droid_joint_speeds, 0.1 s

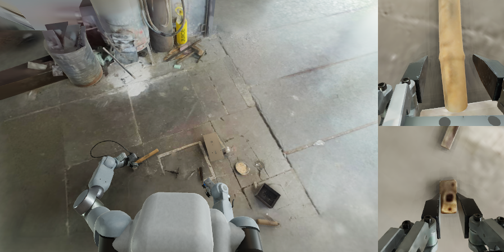R joints -84 89 28 94 -58 -40 -55, 245 -162 12, 13 12 -98, 68 -74 0, 19. L joints 41 -49 12 -39 -13 -8 46, 459 366 19, 32 -46 -83, -82 -57 0, 52. Camera 51 -34 1462, 44 2 -90, 2 -100 -1

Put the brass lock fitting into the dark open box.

[-0.11, 0.01, -0.01, 0.35, -0.27, -0.16, -0.28, 0.93, 0.15, 0.23, -0.05, -0.38, -0.09, 0.16, 0.01, 0.48]
